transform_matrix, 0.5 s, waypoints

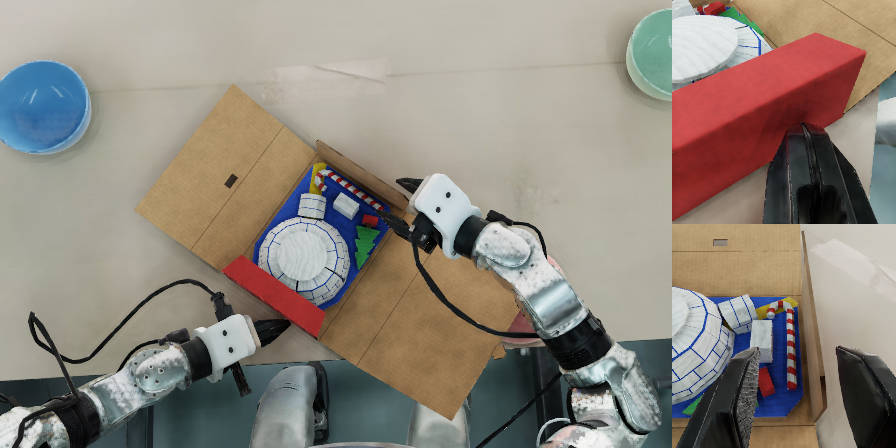R 335 -70 84, 55 71 -45, 79 -62 0, 42. L 188 77 38, 32 -84 -43, -94 -35 0, 0. Camera 140 12 826, 22 -1 -98, -5 -100 0
right matrix: 0.274 0.788 0.551 0.335 0.352 -0.615 0.706 -0.070 0.895 0.000 -0.446 0.084; gripper: 0.042
left matrix: 0.147 -0.935 0.322 0.188 -0.401 -0.354 -0.845 0.077 0.904 -0.005 -0.427 0.038; gripper: 0.000

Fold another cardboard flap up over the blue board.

right matrix: 0.294 0.799 0.525 0.328 0.381 -0.602 0.702 -0.057 0.876 -0.007 -0.481 0.081
left matrix: 0.148 -0.935 0.324 0.188 -0.398 -0.356 -0.845 0.077 0.905 -0.004 -0.425 0.037
